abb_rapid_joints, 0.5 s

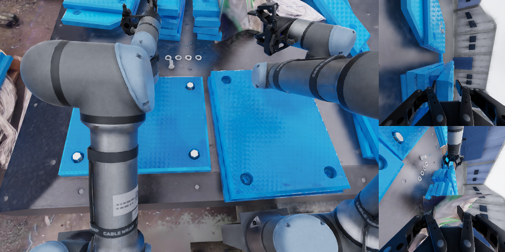R joints -92 -115 -115 21 121 -105, 681 -300 227, 77 49 -41, 36 20 91, 62. L joints -98 -142 -86 33 89 -90, 857 30 162, 96 -14 -26, 26 -3 97, 57. Camera 61 6 753, 41 -9 -91, -10 -99 5
T_ROB_R: MoveAbsJ [-92.3,-115.3,-114.9,21.0,121.2,-105.0], vmax, fine, tool0;
T_ROB_R: g_MoveTo 62.2;
T_ROB_L: MoveAbsJ [-97.5,-142.2,-85.9,33.1,89.5,-90.3], vmax, fine, tool0;
T_ROB_L: g_MoveTo 57.3;

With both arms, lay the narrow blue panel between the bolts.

T_ROB_L: MoveAbsJ [-97.5,-142.3,-85.5,32.4,89.6,-90.1], vmax, fine, tool0;
T_ROB_L: g_MoveTo 4.0;
